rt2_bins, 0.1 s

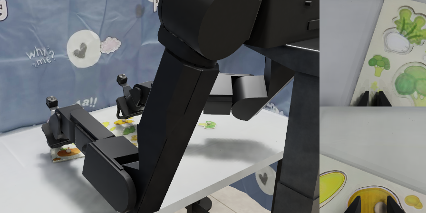R 567 28 32, 73 8 -68, 9 -100 -2, 25. L 532 274 18, 69 -1 -72, -1 -100 0, 10. Camera -411 609 510, 74 -56 -37, -60 -80 0

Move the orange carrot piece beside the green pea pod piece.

0 131 118 130 127 130 127 133 128 128 128 128 128 128 229
